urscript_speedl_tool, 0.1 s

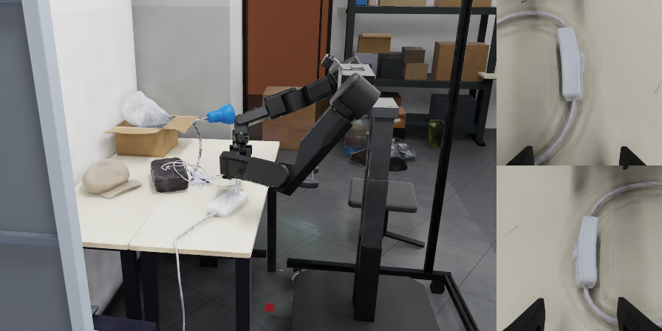R -32 748 2045, 2 64 -77, -100 1 -2, 43. L -46 750 1908, 13 73 68, 98 -1 -18, 49. Camera 802, 0 34 94, 100 0 0

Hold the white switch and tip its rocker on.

speedl(in_tool([0.000, 0.000, 0.000, 0.00, 0.00, 0.00]), a=5) # right
rq_move(142) # right
speedl(in_tool([-0.008, 0.002, 0.018, 0.00, 0.00, 0.00]), a=5) # left
rq_move(128) # left
